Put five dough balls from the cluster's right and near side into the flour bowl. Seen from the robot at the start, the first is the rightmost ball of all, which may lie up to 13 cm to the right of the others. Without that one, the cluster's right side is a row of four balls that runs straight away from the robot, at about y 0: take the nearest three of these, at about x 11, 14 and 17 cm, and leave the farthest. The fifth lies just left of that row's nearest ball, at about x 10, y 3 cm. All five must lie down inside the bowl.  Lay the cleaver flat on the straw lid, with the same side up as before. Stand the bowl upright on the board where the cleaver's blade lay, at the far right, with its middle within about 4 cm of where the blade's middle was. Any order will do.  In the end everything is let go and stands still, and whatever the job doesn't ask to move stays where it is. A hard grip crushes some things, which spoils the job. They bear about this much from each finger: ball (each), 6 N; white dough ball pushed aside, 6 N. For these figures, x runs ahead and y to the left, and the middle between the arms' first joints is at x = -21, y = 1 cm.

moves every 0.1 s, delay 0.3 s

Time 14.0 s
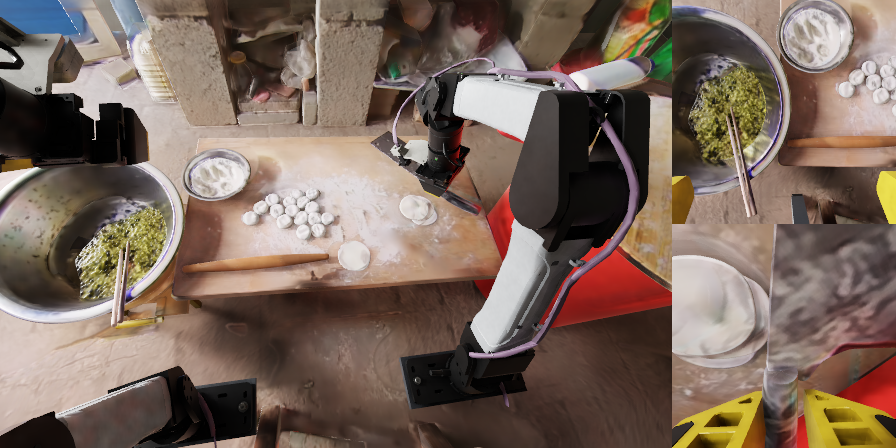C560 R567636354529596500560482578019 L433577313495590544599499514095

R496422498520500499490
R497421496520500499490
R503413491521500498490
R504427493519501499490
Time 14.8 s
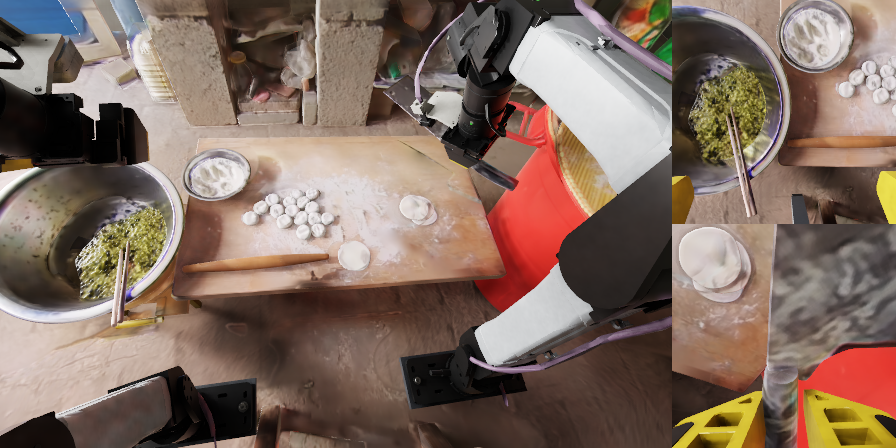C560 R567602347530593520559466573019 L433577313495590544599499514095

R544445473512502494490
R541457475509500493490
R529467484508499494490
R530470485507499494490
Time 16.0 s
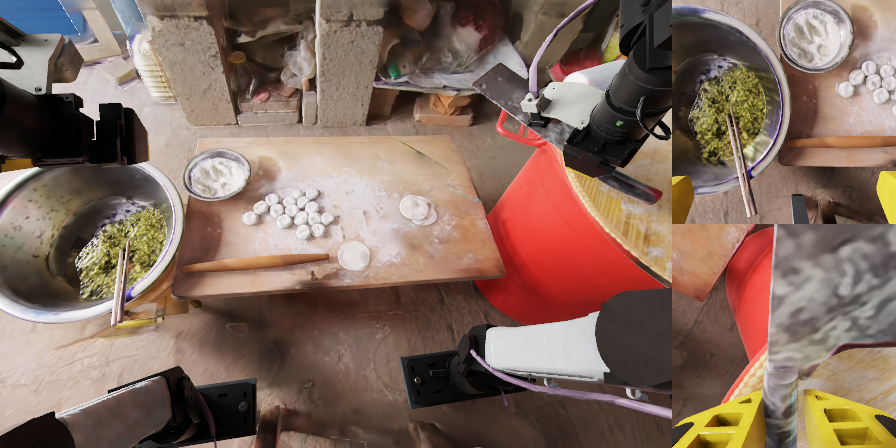C560 R597581325540590519559459570019 L433577313495590544599499514095

R531479497507495496490
R537479496507495497490
R532478500508496495490
R533479503507495495490
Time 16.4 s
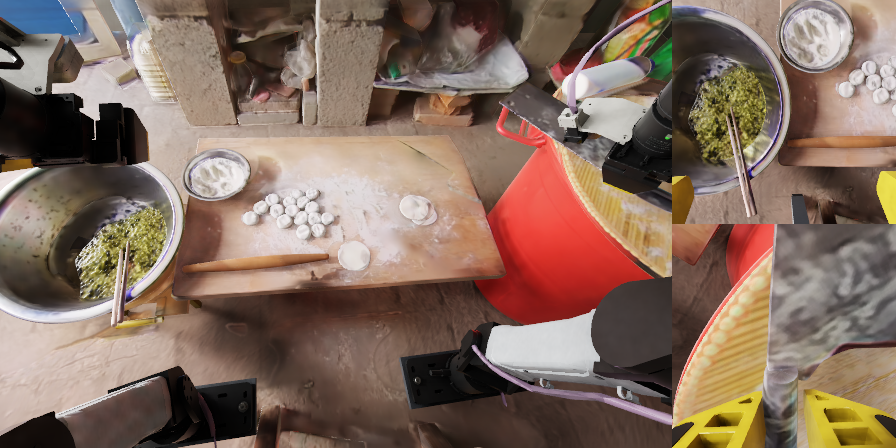C560 R608582319539591513560464572019 L433577313495590544599499514095

R534480504506493496490
R541481503505494497490
R534481503506495496490
R533482503505494496490
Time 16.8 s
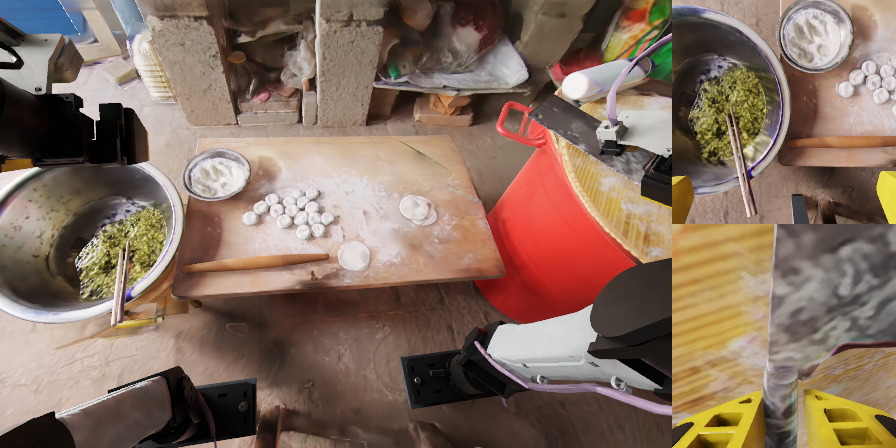C560 R619581314538592510560467573018 L433577313495590544599499514095

R533482502505494496490
R539482501504494497490
R532483500504496496490
R524491501502495499490
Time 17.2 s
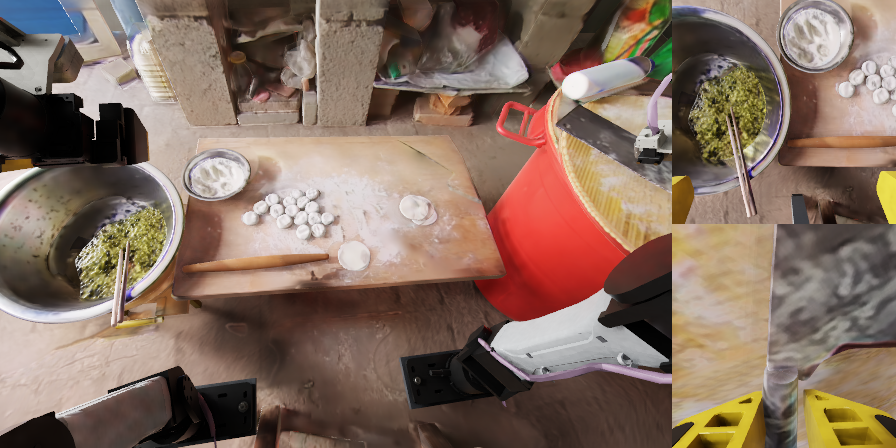C560 R631582312536593506560471575018 L433577313495590544599499514095

R516496503502495500490
R514497504502495501490
R513497503503497501490
R509495503504498500490
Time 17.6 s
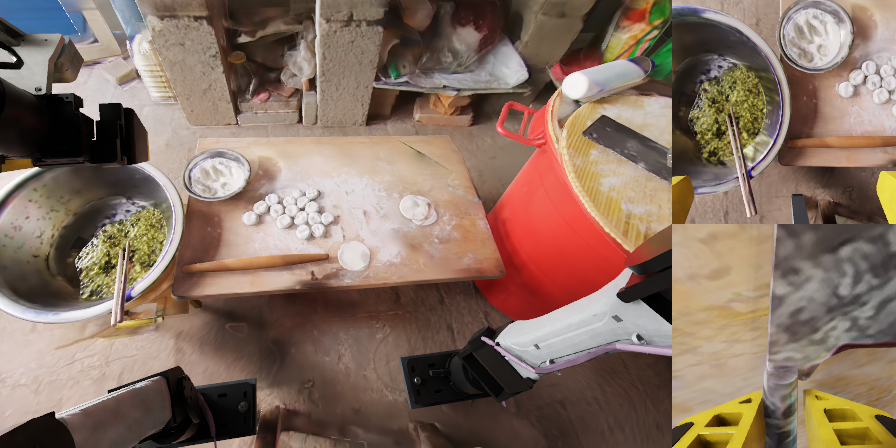C560 R642583309534594503560476576018 L433577313495590544599499514095

R505493505505498500490
R501493506505498500490
R501494506504498500490
R501496505504498500490
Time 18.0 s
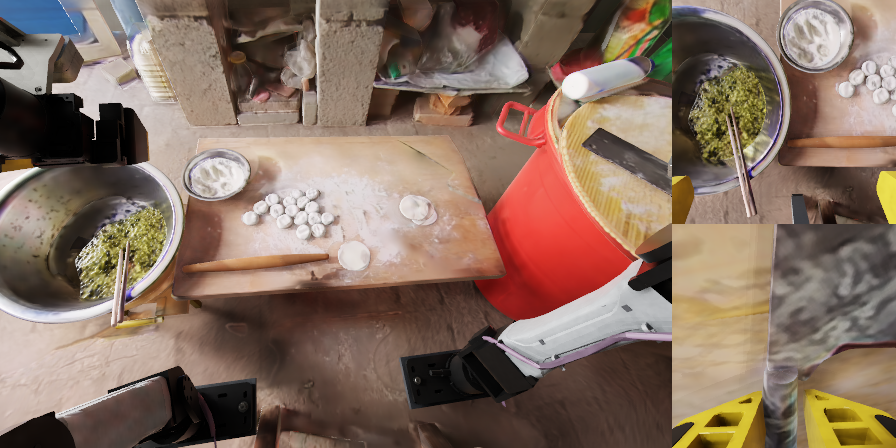C560 R646588308529596499560482578018 L433577313495590544599499514095

R501497505503498500490
R502499505503498500490
R502499505503498500490
R502499505503498500490
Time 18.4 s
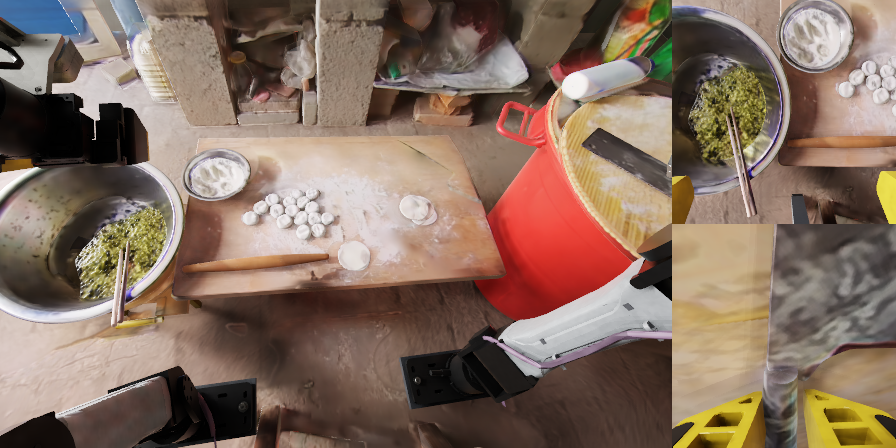C560 R646589309527596499560483578018 L433577313495590544599499514095

R502499505503498500490
R502499505503499500490
R501499505
R501499504
R501499504
R501499504
R501499504
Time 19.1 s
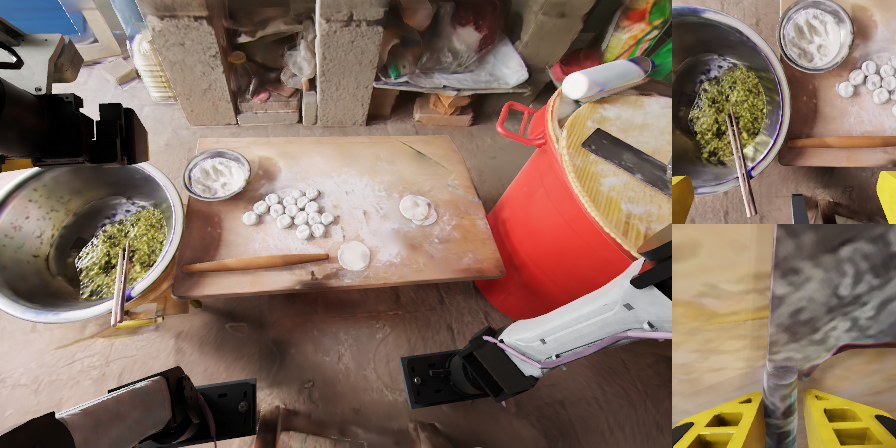C560 R646589309527596500559483579018 L433577313495590544599499514095

R501499504
R501499504
R501499504
R501499504
R501499504
R501499504
R501499503
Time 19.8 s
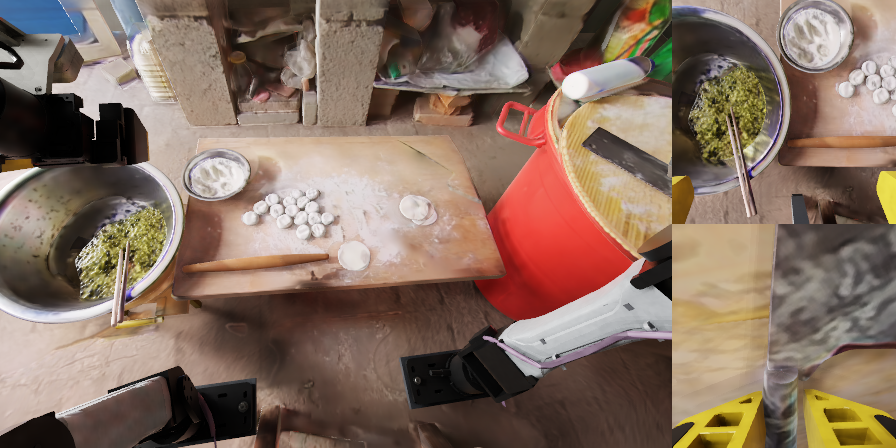C560 R646589309527596501559483579018 L433577313495590544599499514095

R501499502
R500498501500500500519
R500498500499500500519
R500497498499500500516
R496497490496501500500
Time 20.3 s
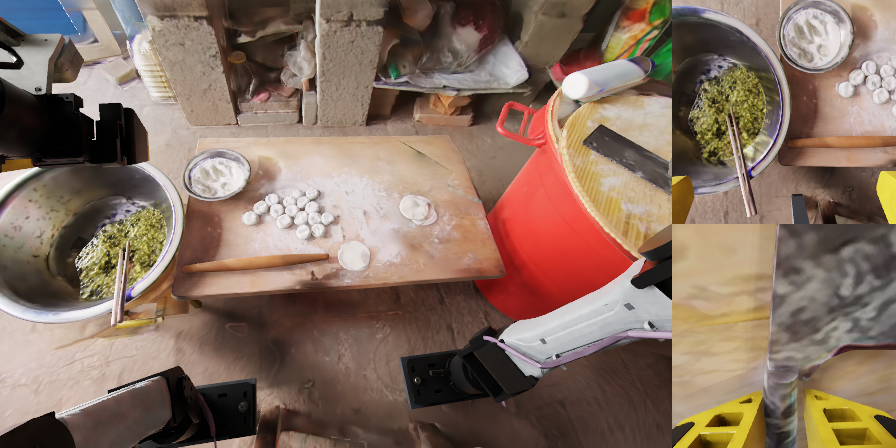C560 R646589310527596503559482579019 L433577313495590544599499514095

R493484491499501495500
R490473492502501489500
R474463497507500487500
R458455502511499485500
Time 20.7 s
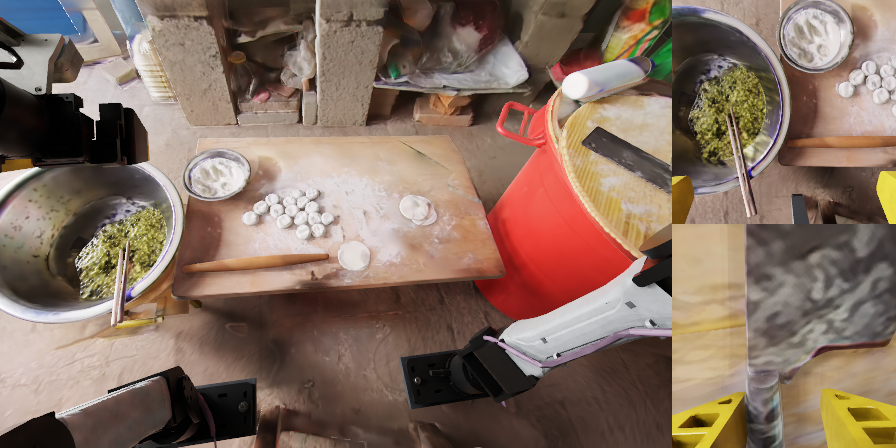C560 R647589312527596506559479578036 L433577313495590544599499514095

R448466505509497491500
R449482505506498498500
R454498504502499504500
R467506500499501505500
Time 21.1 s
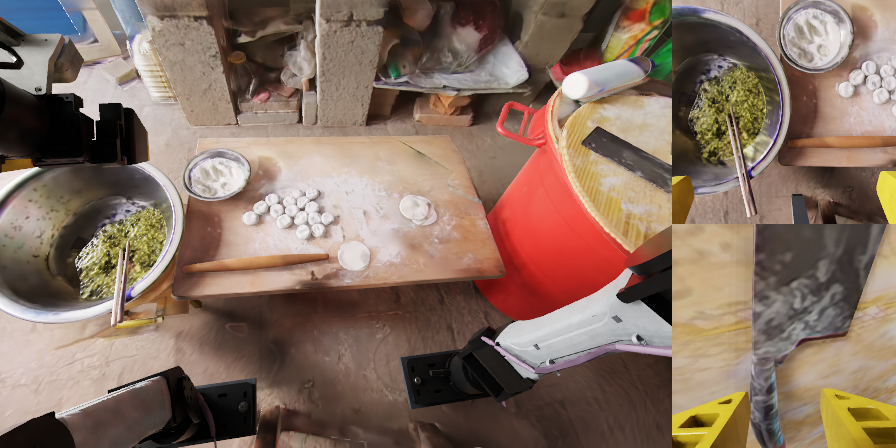C560 R640579315537591517553464577036 L433577313495590544599499514095

R464505498499500505500
R459502496500499504500
R451500498501498504500
R460499495500499503500
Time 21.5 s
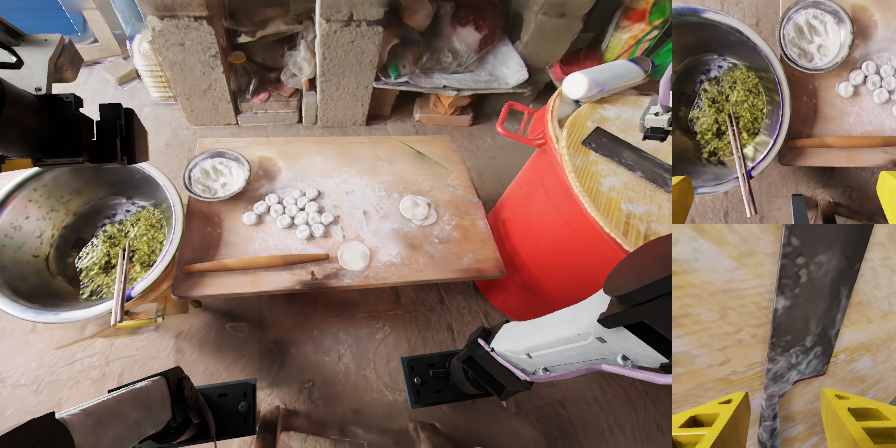C560 R628577321534590526550459577036 L433577313495590544599499514095

R462501494500499503500
R462504494499499504500
R455506496499497504500
R465503494
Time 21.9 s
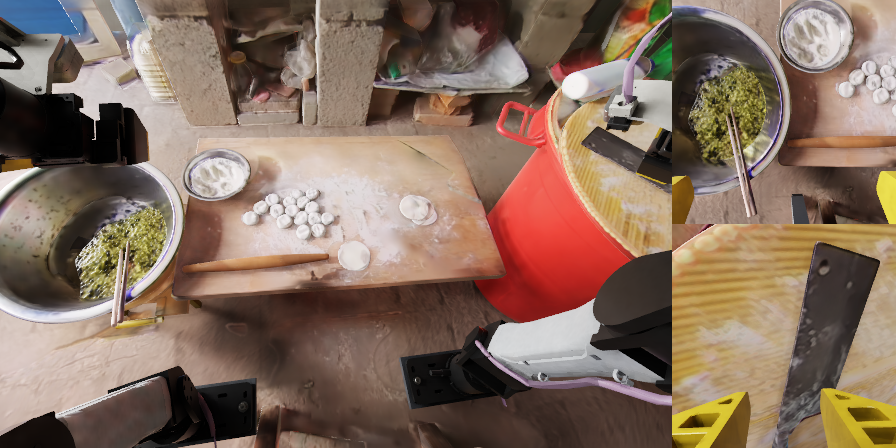C560 R614576326528590533547457577036 L433577313495590544599499514095

R466504492499498501500
R465506492499497501500
R459508494499495500500
R469505492499497499500
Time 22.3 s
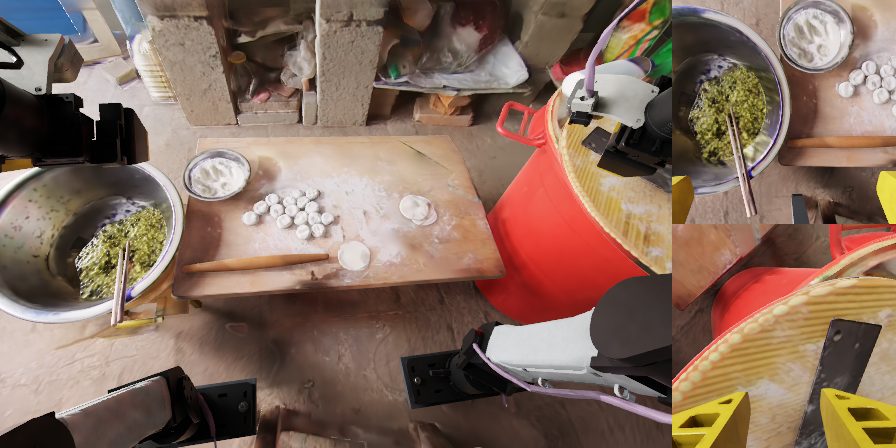C560 R602578329522591536544458579036 L433577313495590544599499514095

R471505492499497498500
R471507492499496498500
R464510493498494497500
R475507491499496497500
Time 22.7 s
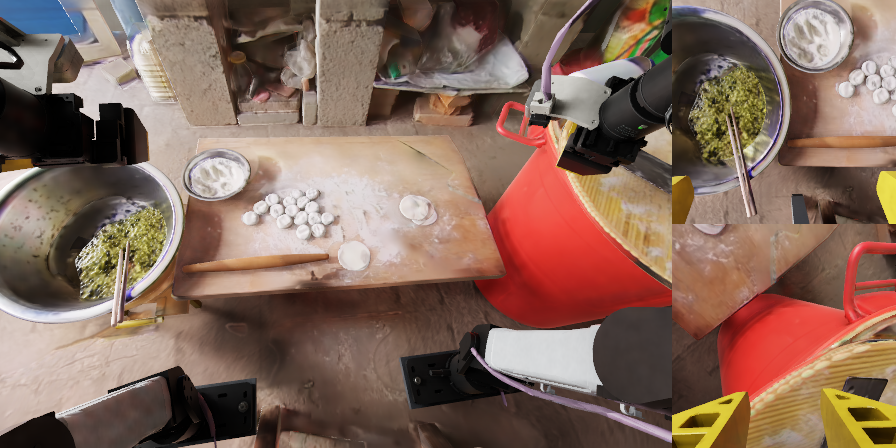C560 R589580331515591539538458583036 L433577313495590544599499514095

R477508492499497496500
R476509492499496495500
R468511492499493494500
R477508492499495494500
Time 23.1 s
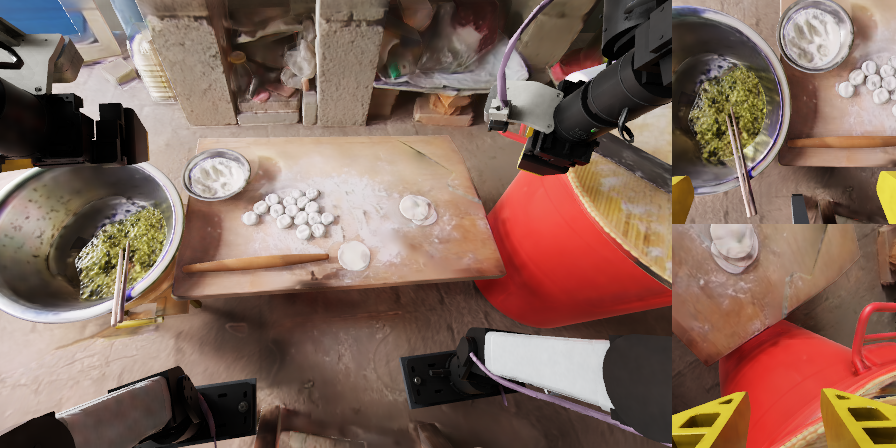C560 R576583332508591540530459586036 L433577313495590544599499514095

R480508492500496494500
R479508494501495494500
R472511494500493494500
R480508494501495495500
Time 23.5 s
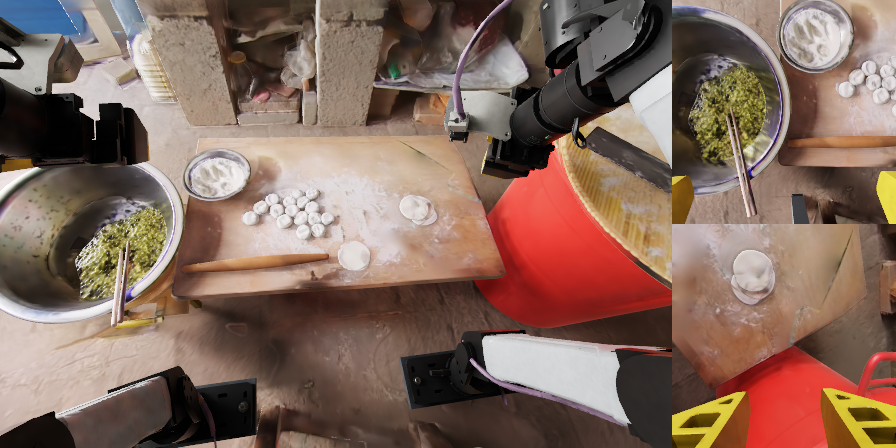C560 R563586333503592540520460590036 L433577313495590544599499514095

R481508496501496495500
R479511498500495494500
R471514498500492494500
R480513499500495494500
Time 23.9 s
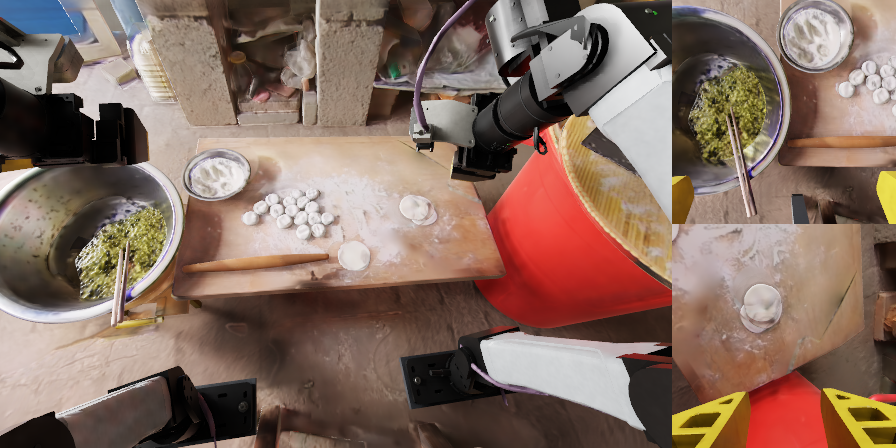C560 R551589332499591541510459591036 L433577313495590544599499514095

R481513499500495494500
R479512500501494494500
R472514501501492493500
R481513500501494493500
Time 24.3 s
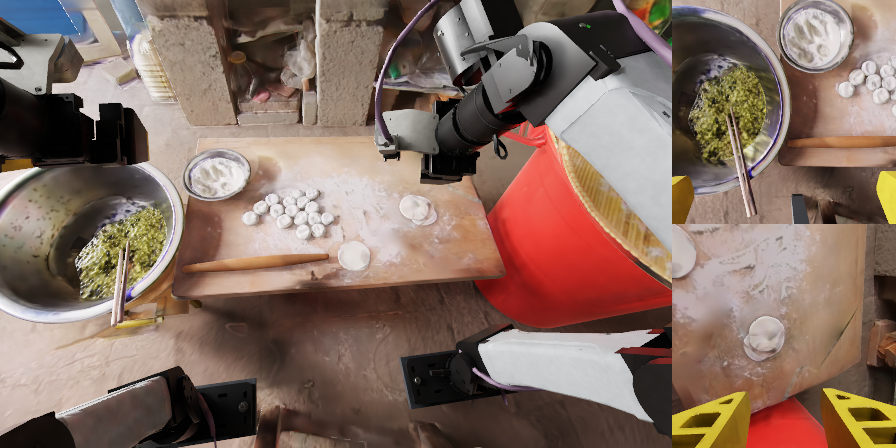C560 R540593333494591540500460591036 L433577313495590544599499514095

R481513502501494494500
R479512502502493494500
R472514503502491494500
R480512502502493494500
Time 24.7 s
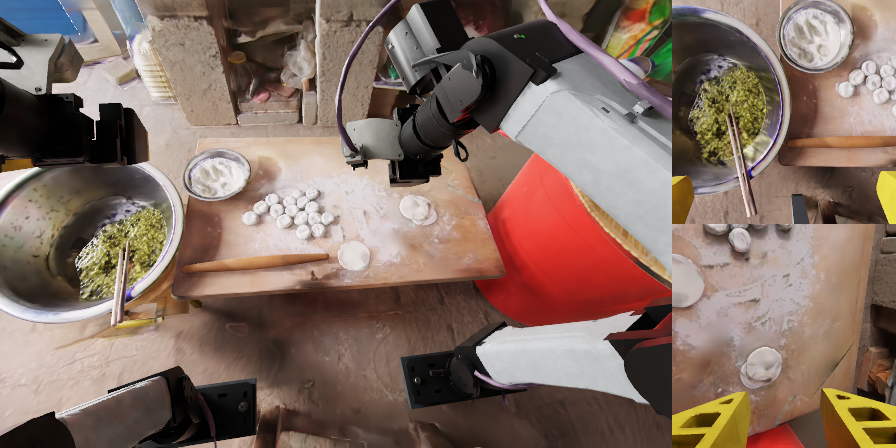C560 R528596333490591539489460591036 L433577313495590544599499514095

R480510504503493494500
R477509506503492495500
R470511506503489495500
R477507507504491495500
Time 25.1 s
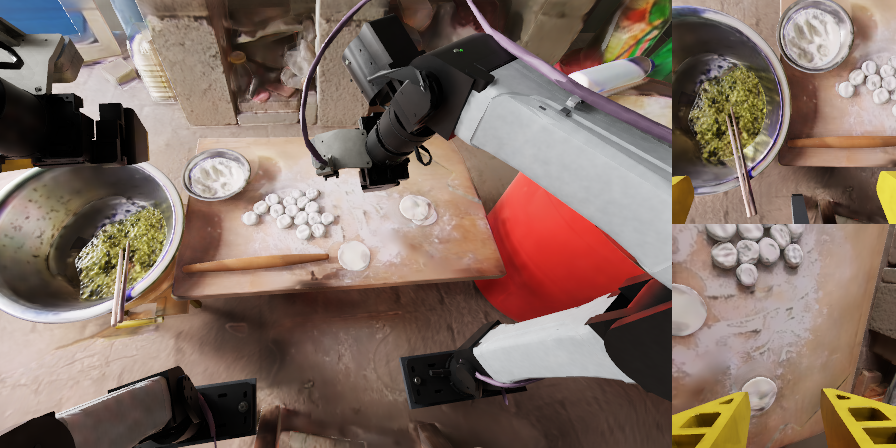C560 R517601334486592537480461590036 L433577313495590544599499514095

R477506507504491496500
R474505508505490496500
R467508509504488497500
R475507506503490496500
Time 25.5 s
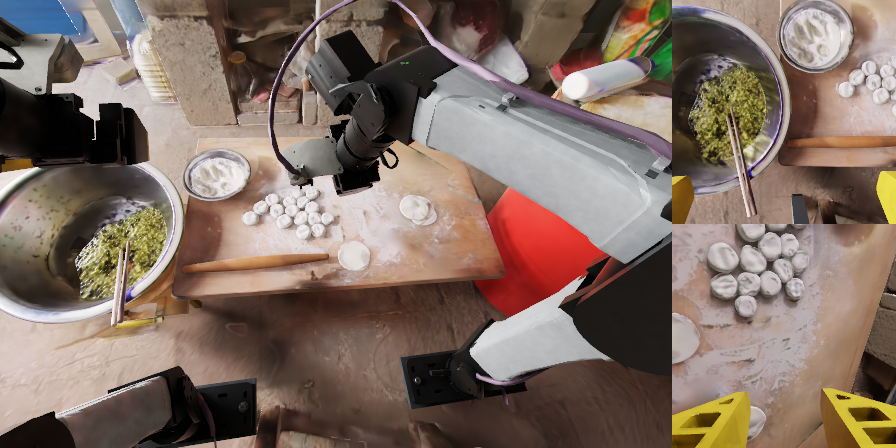C560 R507607335484592535470462587036 L433577313495590544599499514095

R475508506503489496500
R473508507504489496500
R467511509504487497500
R475510507503489497500
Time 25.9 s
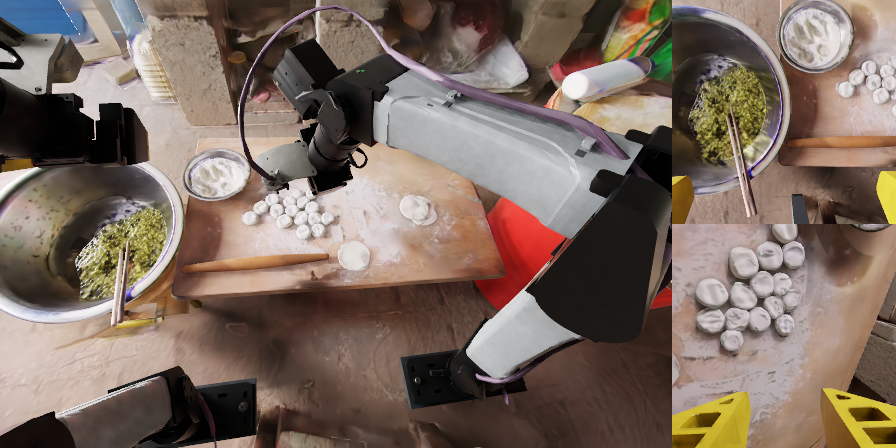C560 R496611337480592534461461583036 L433577313495590544599499514095

R476511507503489496500
R474510508503488496500
R467512509504487497500
R475512506503489496500
